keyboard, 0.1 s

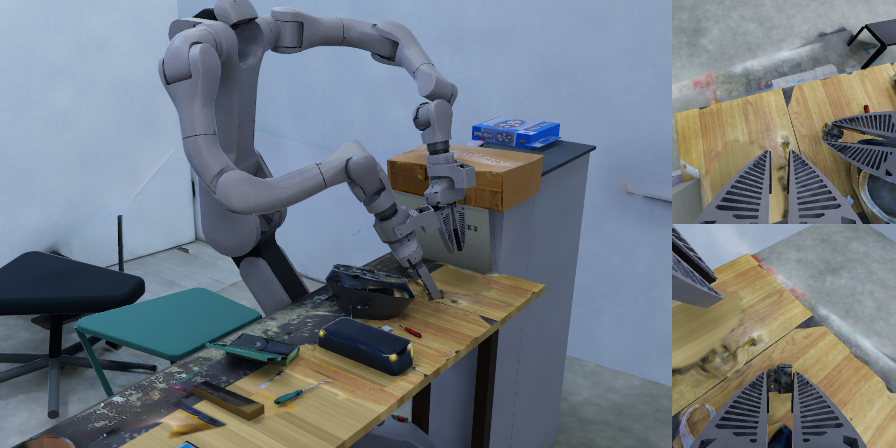R 236 785 1679, 48 87 11, 22 1 -98, 32. L 301 708 1773, 18 95 -25, -81 0 -59, 22. Camera 849, 0 34 94, 100 0 0

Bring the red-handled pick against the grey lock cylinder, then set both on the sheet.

R> a1 f3 w2 x32 L> d1 w3
